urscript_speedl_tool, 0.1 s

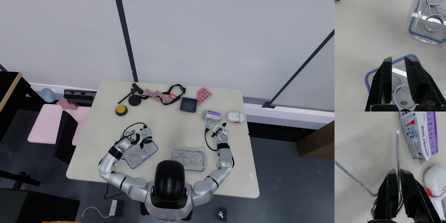R 319 1104 504, 1 83 55, 50 -48 72, 6. L -88 1031 398, 68 71 19, 27 0 -96, 17. Camera 1175, 0 87 49, 100 -1 0

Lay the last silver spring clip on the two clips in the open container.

speedl(in_tool([0.110, -0.069, -0.175, 0.38, 0.16, -0.14]), a=5) # right
rq_move(255) # right
speedl(in_tool([0.000, 0.000, 0.000, 0.00, 0.00, 0.00]), a=5) # left
rq_move(199) # left
